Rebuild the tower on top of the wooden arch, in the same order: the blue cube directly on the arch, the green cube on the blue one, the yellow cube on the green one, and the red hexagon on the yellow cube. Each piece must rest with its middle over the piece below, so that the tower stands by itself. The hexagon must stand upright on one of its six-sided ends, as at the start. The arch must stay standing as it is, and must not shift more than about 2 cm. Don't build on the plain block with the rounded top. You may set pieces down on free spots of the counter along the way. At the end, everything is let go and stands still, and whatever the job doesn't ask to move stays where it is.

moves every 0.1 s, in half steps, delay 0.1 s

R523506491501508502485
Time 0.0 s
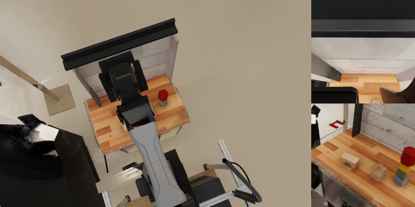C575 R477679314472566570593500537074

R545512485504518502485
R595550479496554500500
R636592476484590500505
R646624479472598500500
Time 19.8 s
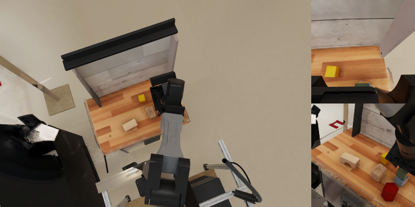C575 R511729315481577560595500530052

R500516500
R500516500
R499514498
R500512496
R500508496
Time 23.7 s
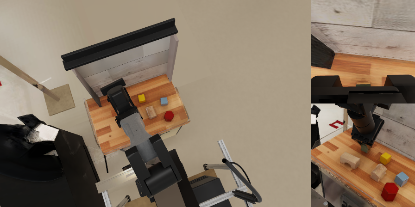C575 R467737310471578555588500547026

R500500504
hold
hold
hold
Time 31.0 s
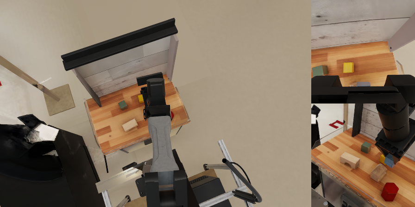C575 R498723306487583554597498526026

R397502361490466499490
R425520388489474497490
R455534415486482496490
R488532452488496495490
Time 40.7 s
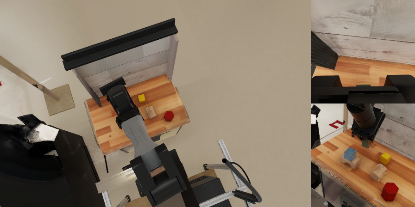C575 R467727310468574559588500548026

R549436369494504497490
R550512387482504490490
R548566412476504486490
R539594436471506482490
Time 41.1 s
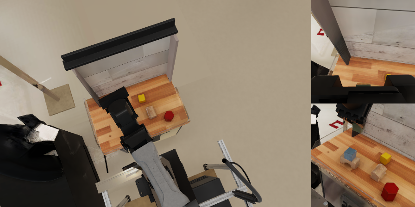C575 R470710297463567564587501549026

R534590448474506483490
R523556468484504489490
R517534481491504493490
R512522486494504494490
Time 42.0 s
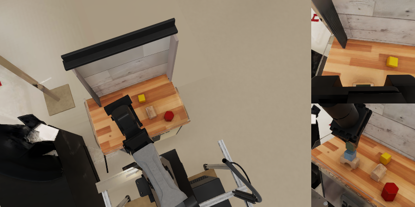C575 R474722290469577556588500548026

R502504496
R502504496
R502504496
hold
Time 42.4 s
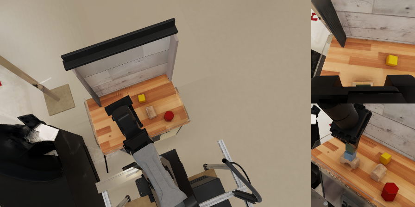C575 R475723289470577556588500548026

hold
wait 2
R500500500500500500527
R500500500500500500527
R498500501500500500526
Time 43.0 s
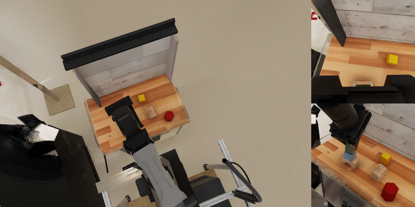C575 R475723289470577556588500548036

R498500501500500500505
hold
hold
hold
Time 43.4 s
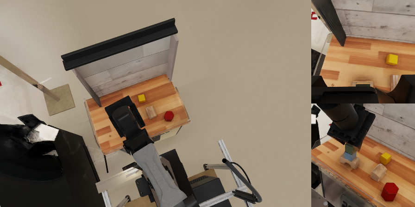C575 R475723289470578556588500548052

hold
R500458500505500504500
R502418499511500507500
R504382535519504512500
R502360575527506514500
R522418621522520510500
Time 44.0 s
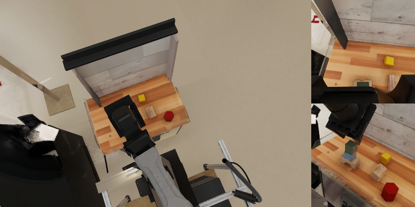C575 R476713291469574560589500546052

R540486643514528504500
R560572613497530499500
R568608581492528498500
R549596541495518499500
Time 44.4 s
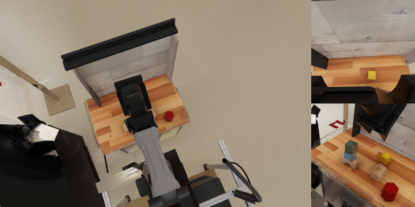C575 R484716308481575564596499529052

R527580514495508499500
R505538513
R499506519508498502500
R498488524512498505500
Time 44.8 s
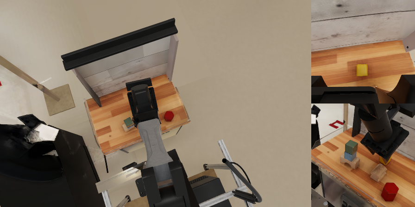C575 R490730308488581558598499522052

R497486523511498503500
R496488516508496502500
R496490514506496503500
R497492511505496501500
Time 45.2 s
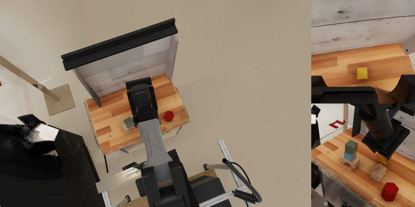C575 R490730310487579560598499522052

R498494508
R500496504
hold
hold
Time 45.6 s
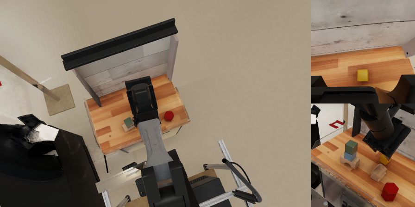C575 R489729311486578561597499523052

hold
hold
R492504530506500503500
R484512560515500505500
R485530562509500504500
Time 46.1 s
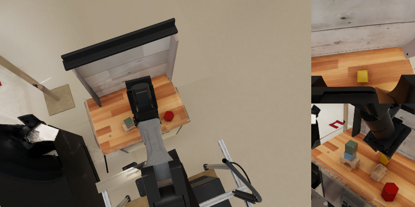C575 R489730312485577562597499524052

R487538554504500502500
R491530536502500499500
R494522525500500500500
R496508516
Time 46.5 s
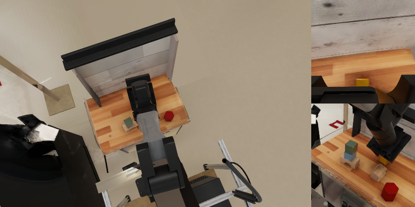C575 R488738316485578560597500524052

R497500515
R496494514
R496494514
R496494514
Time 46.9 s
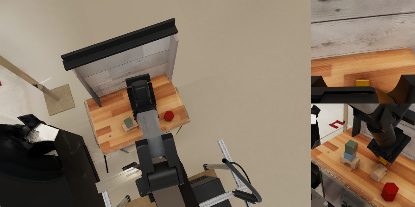C575 R488739317485578560597500524052

R495494512
R497496511
R499498505
hold
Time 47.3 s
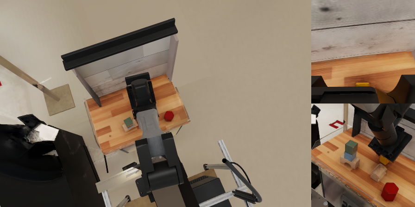C575 R488738318485578561597500524052

hold
hold
R500502500500502500460
R500502500500502500460
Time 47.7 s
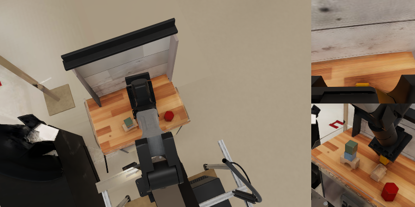C575 R488738319485578561597500524045

R500500500500502500462
R502500499500502500475
R502500499500502500476
R502500499500500500476
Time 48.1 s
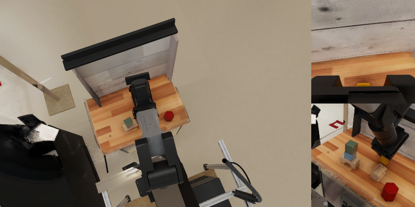C575 R488738319485578561597500524025

R497458502505500501490
R491418505513498502490
R473384465511488503490
R455368424508478502490
R447374383503472501490
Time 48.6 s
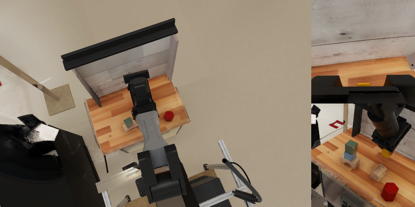C575 R485727318482573565596500526025

R454392358494472497490
R464430359488476495490
R469458368485478495490
R490518399481486491490
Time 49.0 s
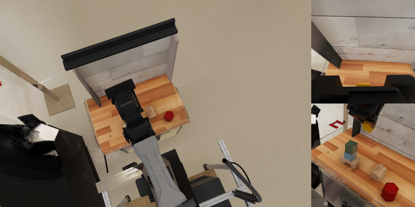C575 R474706301468568566590500544025

R507564429476494486490
R522578455478502485490
R529580462478504485490
R523552472485504490490
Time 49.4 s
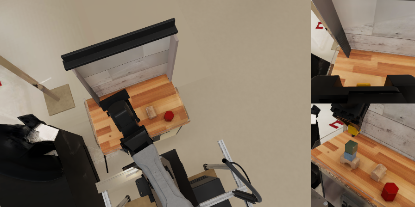C575 R472710292466573559587501549025

R517530481491502493490
R512520486494502494490
R512520486494502494490
R512520486494502494490
R512520486495502496490
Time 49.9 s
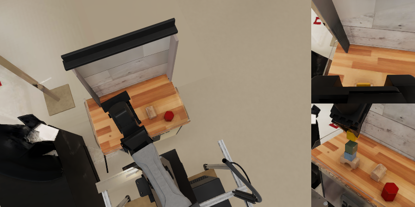C575 R473713291468576557588500548025

R511518487495502496490
R508512490
R504502495
hold
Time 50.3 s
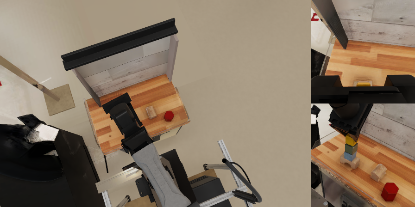C575 R475716289470578555588500548025

hold
hold
hold
hold
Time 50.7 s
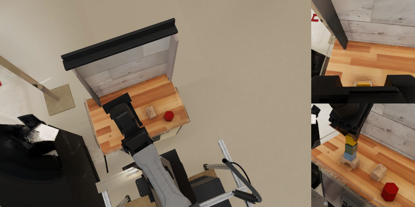C575 R475715289470577556588500547025

hold
R500500500500500500527
R500500500500500500527
R500500500500500500526
R500500500500500500505
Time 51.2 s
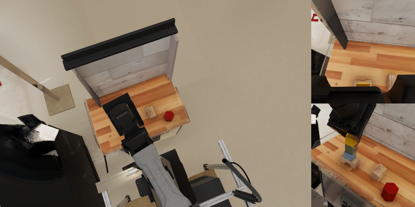C575 R475715289470577556588500547050

hold
hold
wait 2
R501462497505500504507
R501424495512500509507
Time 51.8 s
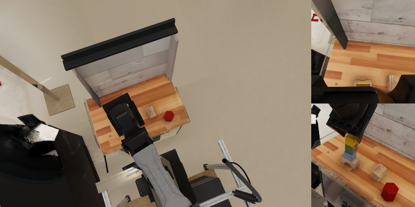C575 R475715289470577556588500547053

R511394471512484509505
R516376451511468510500
R556422446505464504500
R595480444499468494500
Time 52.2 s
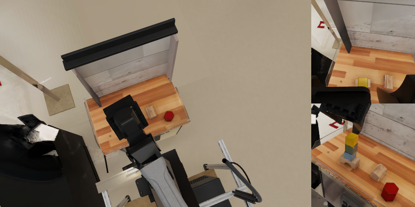C575 R478700286464571561586500551060

R630538477496482486500
R637562508498486485500
R633580533504488486500
R625582554509486488500
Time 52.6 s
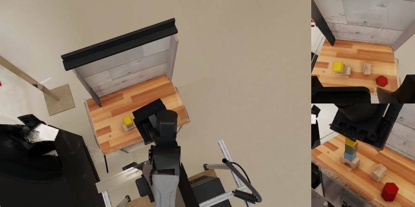C575 R504703284473573563590496544060

R595588555508484493500
R577588557507486496500
R540574544504484500500
R515556533503486501500
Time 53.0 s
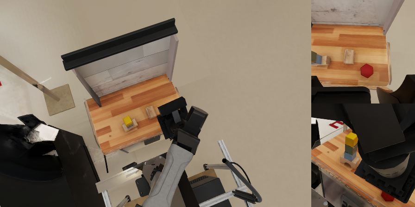C575 R519722287473579555591502542060

R504524530507486500500
R502506527511490498500
R501496525511492498500
R499494522511492498500
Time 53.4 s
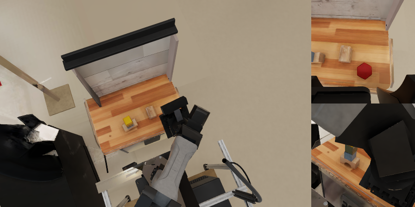C575 R521727288471580553590503544060

R497494518509494499500
R497496515507494500500
R498496513507494500500
R498498508504496502500
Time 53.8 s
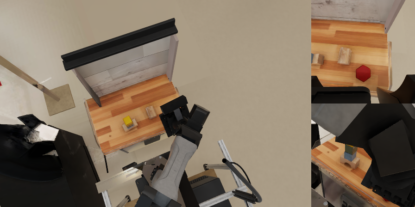C575 R521727290471578555589501546060

R498500504
hold
hold
hold
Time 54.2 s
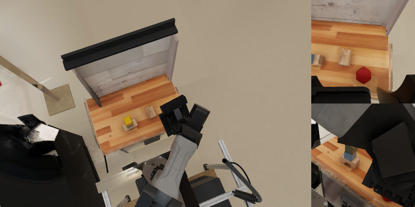C575 R520727291469577556588501547060

hold
R504510535510500494500
R507522570519498489500
R491544563510498494500
R481556543499502498500
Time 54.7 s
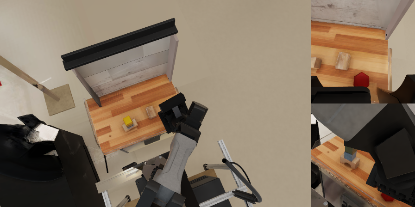C575 R519729295468575557586499550060

R486546520493506500500
R495534507493508500500
R505518504496510498500
R508510502498508497500
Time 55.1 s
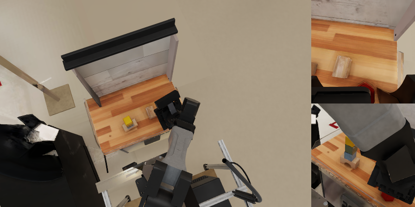C575 R515736299466576555586502552060

R506506499498508497500
R505506497496506498500
R504506495496506498500
R504506495496504498500
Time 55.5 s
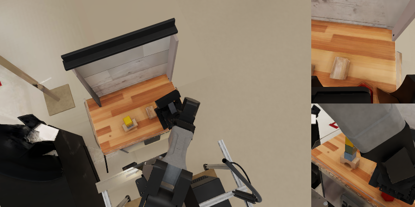C575 R516737299467576556586501551060

R504506495496504498500
R502504496
R501502497
hold
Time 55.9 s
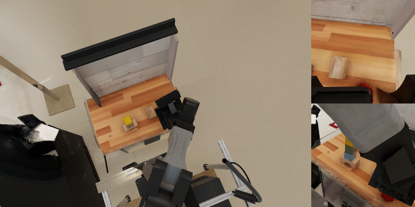C575 R516737299468577555587501549060

hold
hold
R500500500500500500460
R500500500500500500460
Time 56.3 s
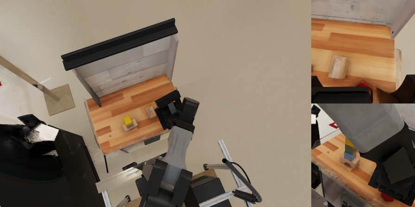C575 R516737299469577555587501549053

R500500500500500500460
R500500500500500500465
R500500500500500500465
R500500500500500500465
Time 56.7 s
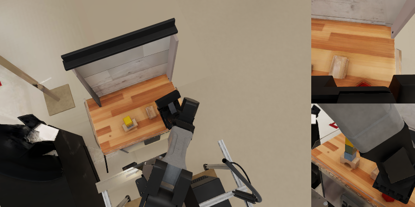C575 R516737299469577555587501549036

R502458511508500498490
R504414519513500495490
R485376497509510495490
R467350475504520495490
R434356451497524499490
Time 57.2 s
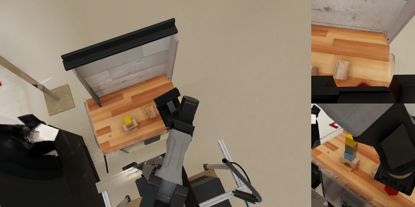C575 R515726300472575560588495548036

R414378428490528503490
R387406439486522508490
R372420457485518511490
R361442480488508512490
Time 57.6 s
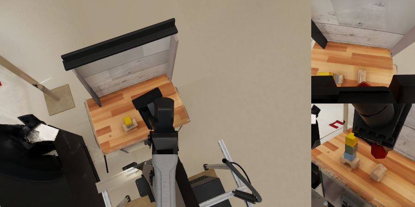C575 R497705294472573563588493547036

R355458497494502510490
R404500498494504506490
R449528500494508501490
R493530504496514500490
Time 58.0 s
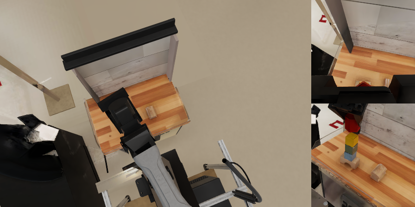C575 R474703290465576554584499555035

R508532502496512498490
R505518501497506499490
R502504503
R498496508
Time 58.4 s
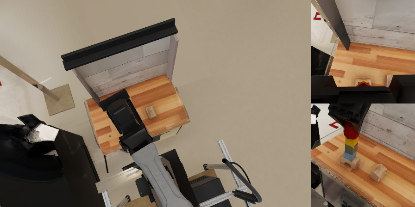C575 R475708289469579553587500550035

R497494506
R499496505
R499496505
R500496504
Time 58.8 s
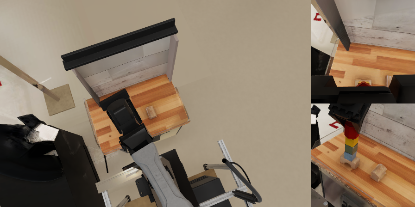C575 R474708289469578554587500550035

R500496504
hold
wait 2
R500498500501500502525
R500498500501500502525
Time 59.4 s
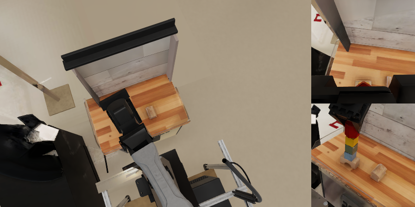C575 R474707290469578554587500550036

R500498500501500502524
R500500500500500500505
hold
hold
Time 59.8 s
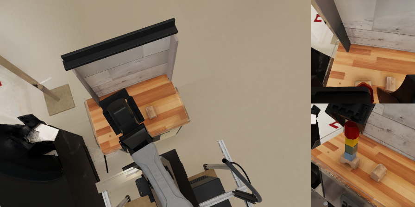C575 R474707290469578555587500550060

hold
hold
R504460491506500503514
R508420486514500508514
R522398459511500507507
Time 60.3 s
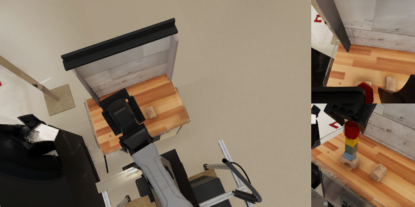C575 R474706289468577555587500550071

R535394438507502505500
R542446425494500497500
R547502419479500487500
R536532439474500483500
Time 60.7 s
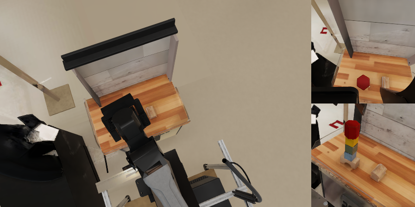C575 R478689283464569563587501549074

R524528458479500487500
R514516476488500491500
R508510486491500493500
R506508490494500494500
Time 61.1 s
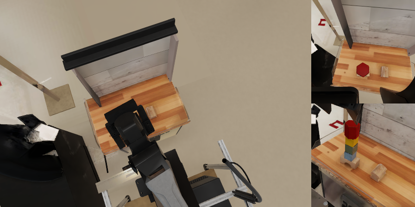C575 R481692278467575557587501549074

R506506490494500494500
R505502493
R502500496
hold
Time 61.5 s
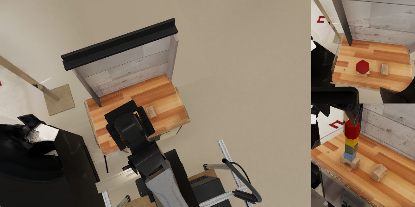C575 R482693277469577555587500549074

R498494501
R499492503
R498494504
R499494503
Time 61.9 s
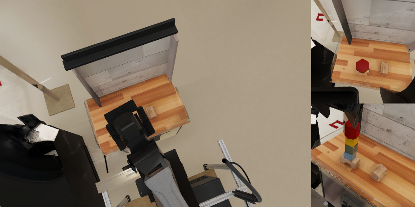C575 R482694277470578554587499549074

R499496503
hold
hold
hold
